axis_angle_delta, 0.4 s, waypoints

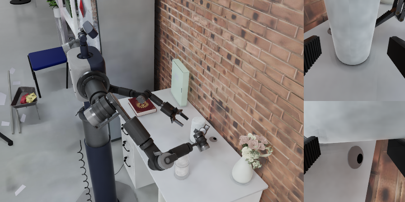R 667 -276 81, 51 58 -63, 63 24 74, 73. L 590 -159 121, 56 -71 -43, -79 -62 0, 75. Camera -204 -1516 1366, 31 77 -56, 93 -37 0

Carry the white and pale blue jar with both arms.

right position: 0.8 -0.8 1.4; rotation: -0.71 -0.71 0.00 3.7; gripper: 5.3
left position: 1.5 -1.8 -0.1; rotation: -0.90 0.24 0.38 0.5; gripper: 7.5
